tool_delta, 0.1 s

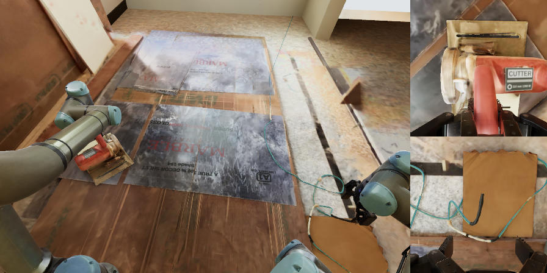R 550 772 328, 0 100 0, -9 0 -100, 88. L -534 808 725, -13 99 10, -76 -4 -65, 30. Camera 974, 1 75 67, 100 -2 0

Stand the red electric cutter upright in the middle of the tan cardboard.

R500500500 L497499491500499500470
